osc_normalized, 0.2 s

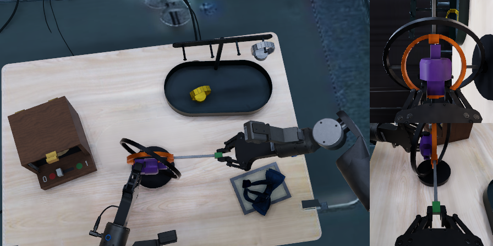R 343 -120 108, 7 86 -50, 100 -8 0, 13. L 338 81 106, 91 -41 0, 1 1 -100, 26. Camera 120 -1 1121, 30 -4 -95, -13 -99 0

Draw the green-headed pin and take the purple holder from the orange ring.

[0.000, 0.000, 0.000, 0.000, 0.000, 0.000, 1.00, -0.109, 0.062, 0.050, -0.014, 0.061, -0.066, 1.00]
